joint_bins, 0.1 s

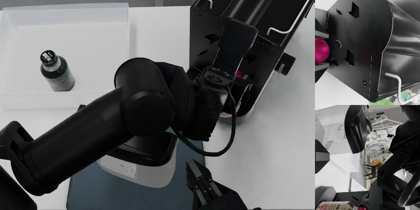R joints 37 -22 26 -121 -6 -8 -4, 313 -45 173, 88 46 -9, 45 -89 -10, 0. L joints -45 9 -58 -94 80 49 57, 491 -131 199, 63 -36 -69, -48 -88 1, 41. Camera 130 -9 843, 42 4 -90, 0 -100 -4

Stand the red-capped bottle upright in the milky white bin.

128 128 128 128 128 128 128 0 127 139 133 123 133 131 127 1
